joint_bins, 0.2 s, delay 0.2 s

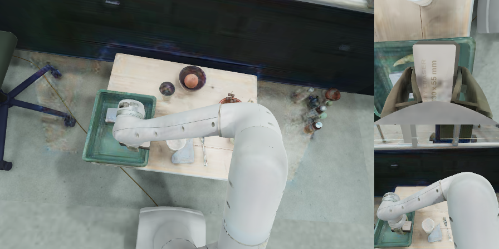R joints 14 40 64 98 -38 66 5, 424 196 153, 1 0 -100, -100 8 -1, 71. Camera 238 90 1054, 29 -10 -95, 6 -99 13

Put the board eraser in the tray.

147 146 119 116 115 125 134 47
